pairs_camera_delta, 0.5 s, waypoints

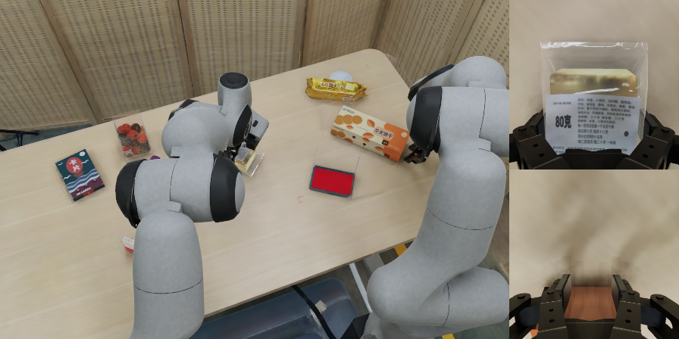R 472 -50 1425, -30 35 89, -48 75 -46, 40. L -51 -46 1434, 0 53 85, -44 76 -48, 78. Camera 1219, 0 -52 -85

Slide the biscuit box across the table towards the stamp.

R: position x=-14 y=-17 z=+11 rotation rx=-0.1 ry=-1.8 rz=-2.9 | L: position x=+0 y=-29 z=-50 rotation rx=-0.1 ry=+0.0 rz=+0.0 grip=-40
